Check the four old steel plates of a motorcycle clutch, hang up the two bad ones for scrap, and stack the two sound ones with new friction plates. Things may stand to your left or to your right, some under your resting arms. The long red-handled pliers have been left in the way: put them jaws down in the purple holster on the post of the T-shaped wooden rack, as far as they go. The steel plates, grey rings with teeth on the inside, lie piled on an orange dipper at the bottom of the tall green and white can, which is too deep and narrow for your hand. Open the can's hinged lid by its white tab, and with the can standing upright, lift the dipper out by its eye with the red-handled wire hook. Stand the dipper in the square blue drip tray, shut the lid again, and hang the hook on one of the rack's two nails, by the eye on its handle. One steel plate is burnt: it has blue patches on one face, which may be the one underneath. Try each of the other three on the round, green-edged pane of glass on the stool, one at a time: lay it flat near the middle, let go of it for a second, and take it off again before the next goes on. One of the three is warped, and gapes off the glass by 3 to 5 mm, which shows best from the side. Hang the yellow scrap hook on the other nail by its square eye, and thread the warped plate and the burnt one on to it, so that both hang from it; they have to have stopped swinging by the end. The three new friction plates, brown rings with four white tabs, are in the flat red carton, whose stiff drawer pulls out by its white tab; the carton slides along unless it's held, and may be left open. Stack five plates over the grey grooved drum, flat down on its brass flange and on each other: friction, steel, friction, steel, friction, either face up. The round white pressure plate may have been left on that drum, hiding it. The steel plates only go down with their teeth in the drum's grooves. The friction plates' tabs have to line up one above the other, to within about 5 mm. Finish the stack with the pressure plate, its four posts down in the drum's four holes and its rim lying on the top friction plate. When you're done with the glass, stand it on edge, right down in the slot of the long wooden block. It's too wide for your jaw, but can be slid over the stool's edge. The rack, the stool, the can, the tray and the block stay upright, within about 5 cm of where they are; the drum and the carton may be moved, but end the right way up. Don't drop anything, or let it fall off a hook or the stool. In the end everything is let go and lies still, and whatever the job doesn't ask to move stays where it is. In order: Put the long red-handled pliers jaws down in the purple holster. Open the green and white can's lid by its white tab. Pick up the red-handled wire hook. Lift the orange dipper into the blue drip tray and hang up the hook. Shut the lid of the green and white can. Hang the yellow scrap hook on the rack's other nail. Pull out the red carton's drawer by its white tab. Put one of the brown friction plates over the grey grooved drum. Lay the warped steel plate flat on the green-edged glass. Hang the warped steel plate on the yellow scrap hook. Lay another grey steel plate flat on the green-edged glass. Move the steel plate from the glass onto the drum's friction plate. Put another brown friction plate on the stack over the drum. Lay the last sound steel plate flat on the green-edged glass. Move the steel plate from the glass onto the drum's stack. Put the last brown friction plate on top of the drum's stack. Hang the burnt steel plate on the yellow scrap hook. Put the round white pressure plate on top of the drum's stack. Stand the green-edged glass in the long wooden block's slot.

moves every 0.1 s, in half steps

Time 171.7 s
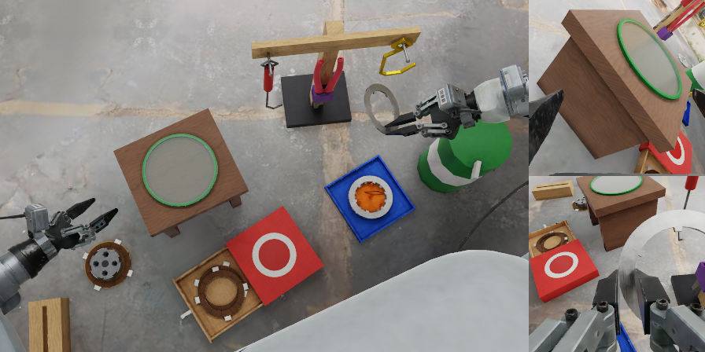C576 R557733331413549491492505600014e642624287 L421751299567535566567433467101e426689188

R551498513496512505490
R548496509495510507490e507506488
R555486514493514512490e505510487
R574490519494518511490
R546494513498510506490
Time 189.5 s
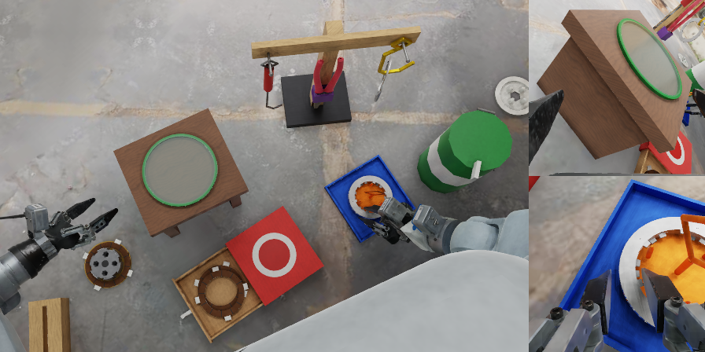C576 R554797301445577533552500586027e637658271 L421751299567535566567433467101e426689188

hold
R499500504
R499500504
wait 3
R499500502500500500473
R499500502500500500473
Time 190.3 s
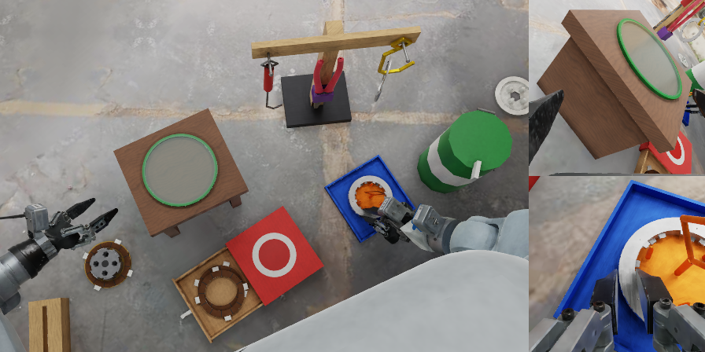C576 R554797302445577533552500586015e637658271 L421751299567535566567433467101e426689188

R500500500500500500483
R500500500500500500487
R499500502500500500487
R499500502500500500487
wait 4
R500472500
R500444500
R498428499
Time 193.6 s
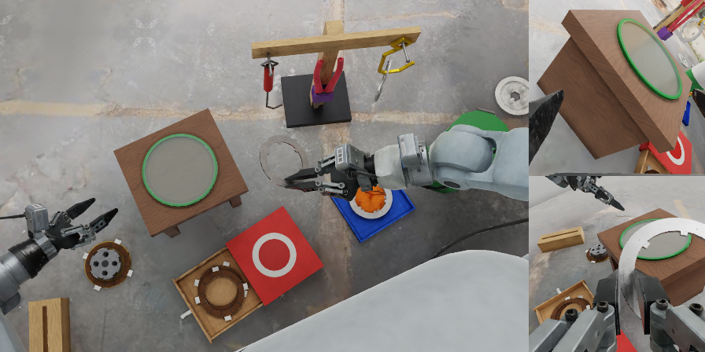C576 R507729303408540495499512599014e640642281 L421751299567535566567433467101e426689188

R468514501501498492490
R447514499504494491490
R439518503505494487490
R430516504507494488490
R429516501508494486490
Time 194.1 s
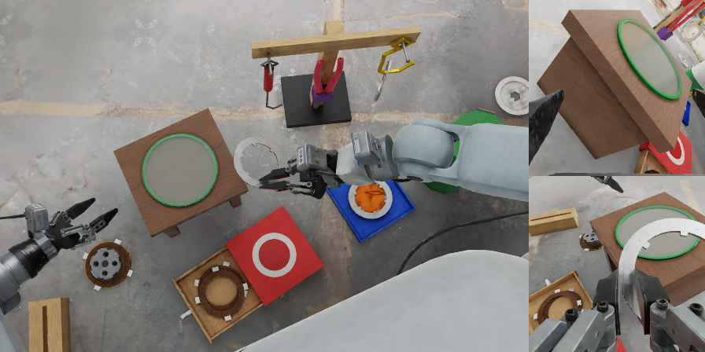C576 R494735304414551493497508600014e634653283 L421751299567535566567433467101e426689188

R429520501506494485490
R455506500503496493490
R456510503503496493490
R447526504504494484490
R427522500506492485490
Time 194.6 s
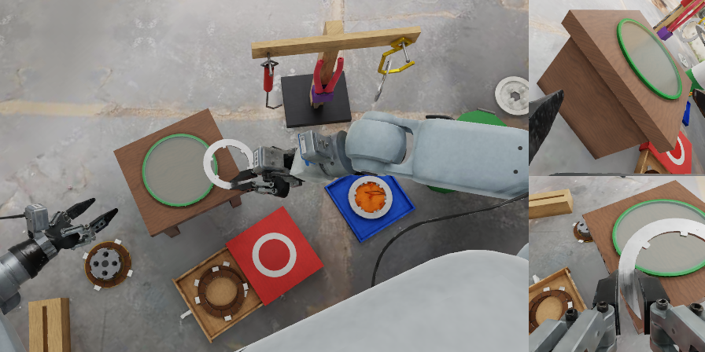C576 R481740304421560491493505600014e624664288 L421751299567535566567433467101e426689188

R458512503503496493490e460536510
R461514502503496493490e456532509
R450528507506496485490
R433520502505494487490
R456514503504496491490
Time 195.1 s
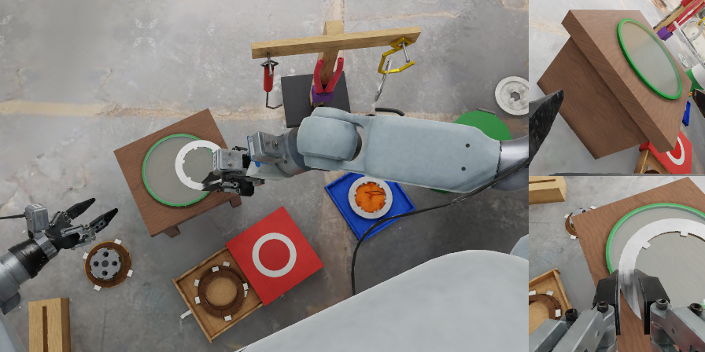C576 R466745305429569491489502599013e607674293 L421751299567535566567433467101e426689188

R469514503503498493490
R471516502501496492490
R468512501501496492490e459500529
R474512505503498493490e465494530
R482510502502498494490
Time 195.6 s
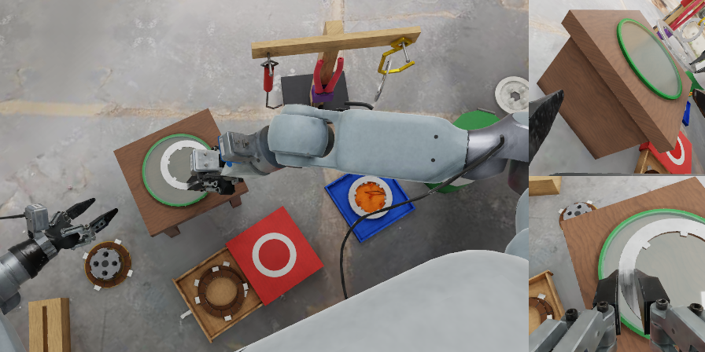C576 R460748306433574491487501599013e598675299 L421751299567535566567433467101e426689188

R487508500
R487508501501498496490
R487508500e479490522
R485506499501498496490e480488525
R489508502
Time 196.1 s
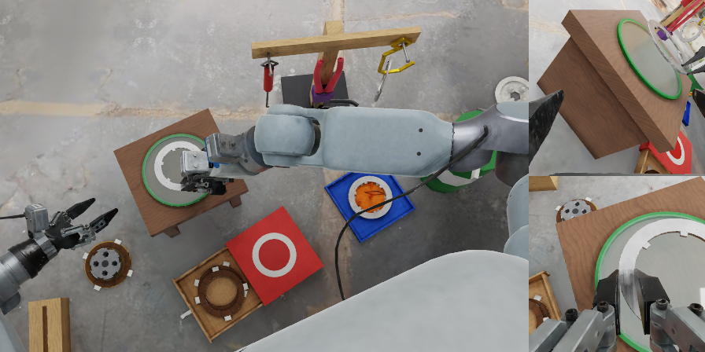C576 R456750306436576490485500599013e593674302 L421751299567535566567433467101e426689188

R493504502
hold
hold
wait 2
R501510498
R501518498
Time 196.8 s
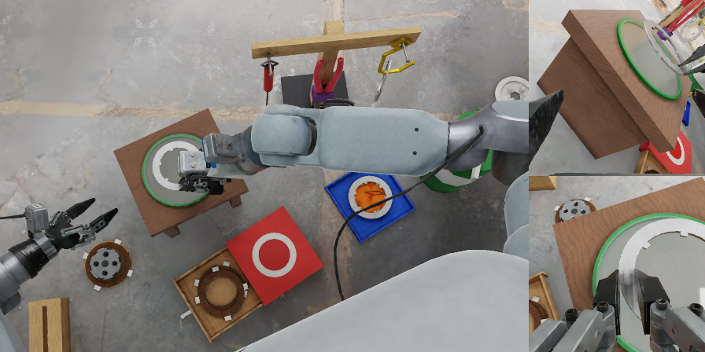C576 R455751306436576491485500599013e592675303 L421751299567535566567433467101e426689188

R501520498
R501520496e491492512
R501518496499498497490e492488516
R502516501
R499514502
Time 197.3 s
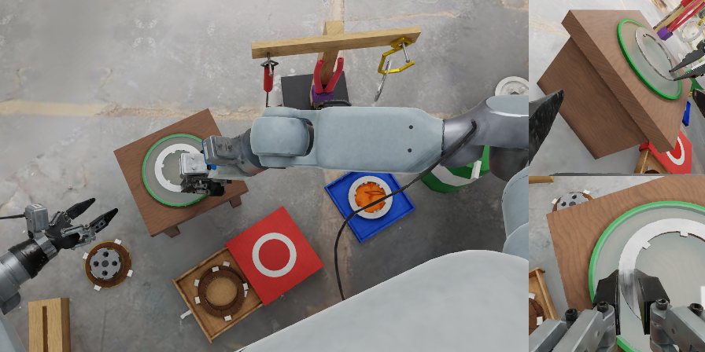C576 R455755306437577490485500599013e590674305 L421751299567535566567433467101e426689188

R499510497
R501506498
R500504496e499492508
R500502496e499492508
hold
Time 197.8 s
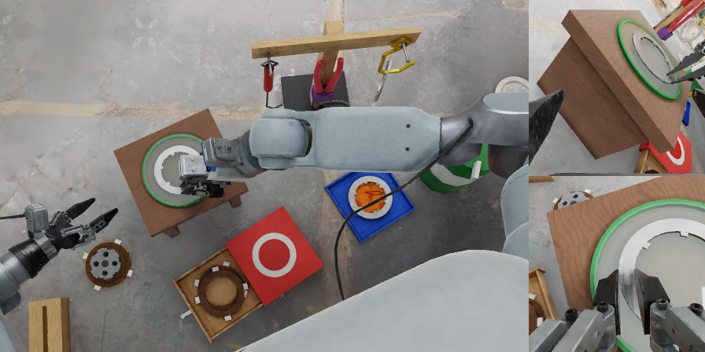C576 R455756306437577489484501599014e590673306 L421751299567535566567433467101e426689188

hold
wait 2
R500500500500500500515
R500500500500500500515
R500500500500500500513
hold
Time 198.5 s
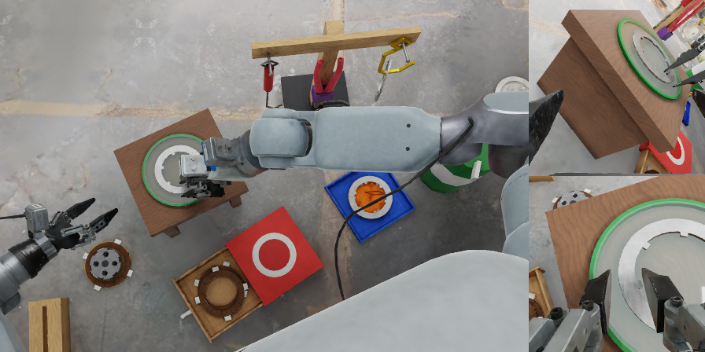C576 R455756306437577489484501599027e590673306 L421751299567535566567433467101e426689188

hold
hold
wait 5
R500486500 L518482515497504514480
R500474500 L534464530491508529480
R498474499 L531460526497508520485
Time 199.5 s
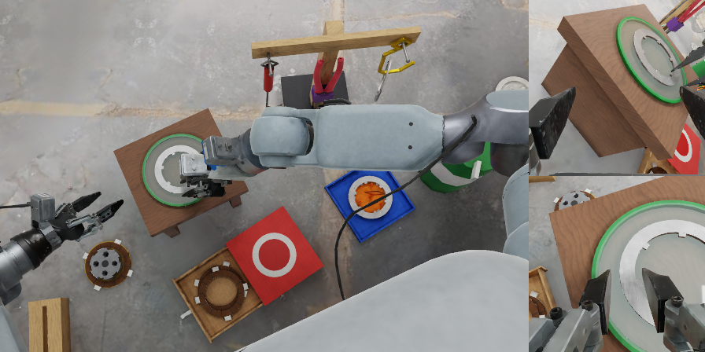C576 R456754306437577489484501599027e591672306 L424748302564545563573440468083e426688185

R500468500501502503500 L535460526497508520476e477480476
R508462501e520474516 L539468527489508530479e470476478
R533468504500504511512e552468503 L549458534492514533465
R559482507502506518512 L545464534496514528475
R564500501500508513508 L531476526499510521485
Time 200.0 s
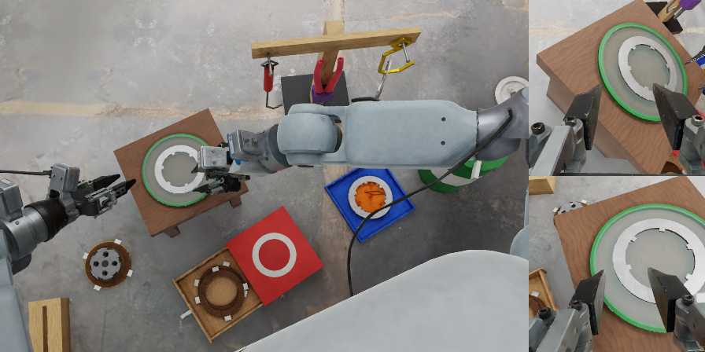C576 R462748308432573493488499599037e601667306 L431742308556562555583454467043e422685183

R557498496499508515500 L525484524499510521500
R559492503499510519500 L525494524498512523500e426444510
R571504505499510515500 L528494523498514523500
R568502502499510515500 L526504521497514525500
R570502503501510515500 L528508521499516525500e447456538
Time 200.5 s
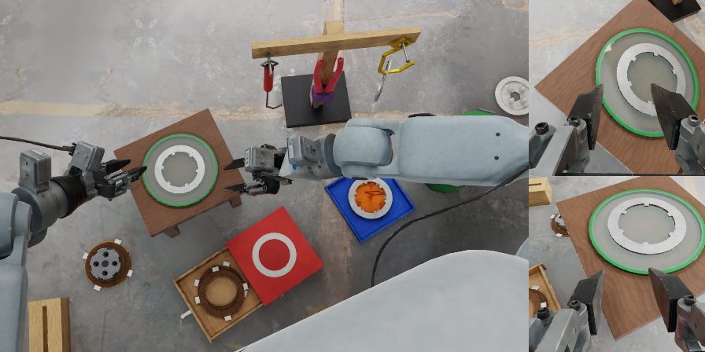C576 R480747310421561500498497600039e619660297 L437741315546574548587473459040e407673189

R570506503500510513500 L525508520500516523500
R568510500498510510500 L526508523500516522500
R570512501499510508500 L523510524500516523500
R568516500499510504500 L521510523500514522500e460452555
R567520498497510501500 L519510522500514523500
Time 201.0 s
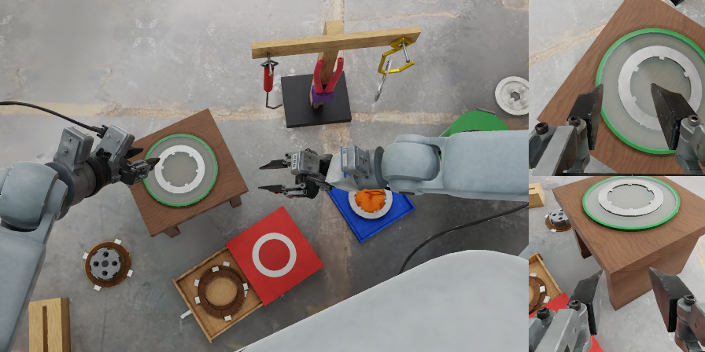C576 R495749311417555506506498600039e629653291 L442743321537582544586488450040e398665199

R569522494498512499500e530480471 L521512523499516525500
R569526492497512497500e528482470 L524508522500516523500
R566526490497510497500 L515504512500510513500
R566528490496510494500 L506502502
R566532489497510490500 Le489478511
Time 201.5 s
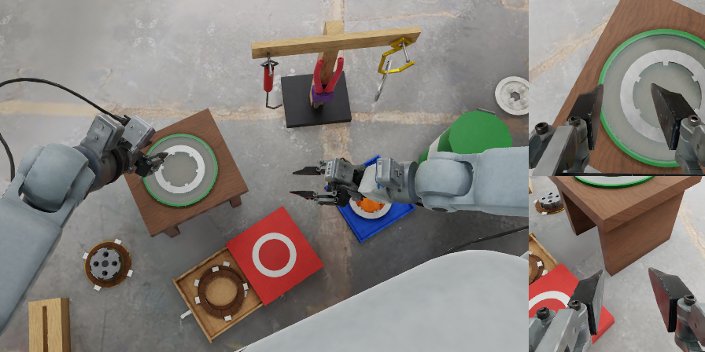C576 R512755309418556513515499599039e636648285 L445745324529587541581500442040e393656211

R566532484495510490500 Le487474512
R565532482495510490500 L493500502
R563532481495510490500 L496500500
R563532479495510490500
R565532482496510488500 Le489476511
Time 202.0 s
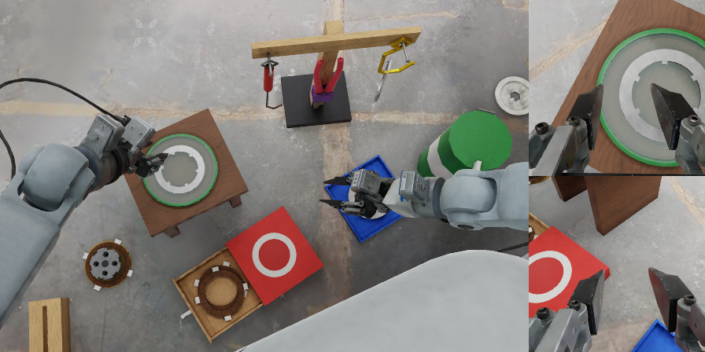C576 R529763306426565519525500597039e639642283 L446745324529587540581500442040e392653213

R565534482494510487500 Le488472515
R565534482494512487500 L493500502
R566534482496512488500
R562532483495508490500
R541520488496504494500 Le491478512
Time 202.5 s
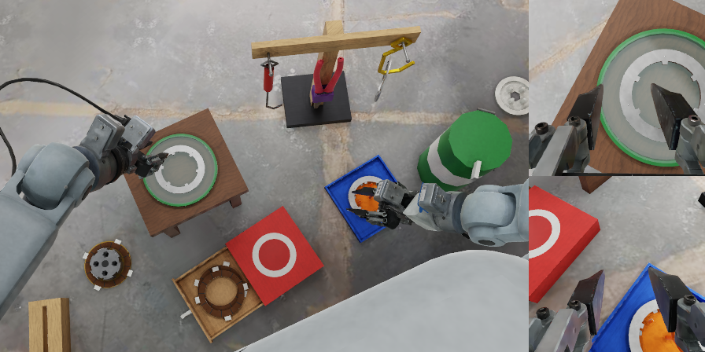C576 R543770303434572523533501594039e641639281 L445745324529587540581500442040e390650214

R533516491498506495500e507498488 Le490472515
R531516490498506495500e508498486 L496500500
R533516491498504493500
R527512497500504496500
R520510497499504497500 Le494480511
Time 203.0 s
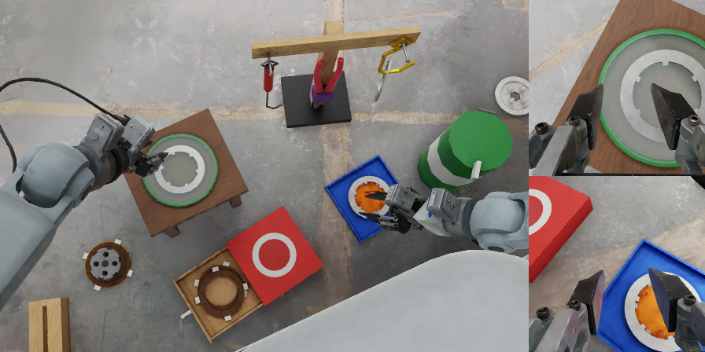C576 R551774302438575524537500593039e642638279 L445745324529587540581500442040e389646216

R517510496 Le492474514
R517508496499502497500 L496500500
R517510494500502496500
R515508493500502496500
R514508492497502497500 Le496480511
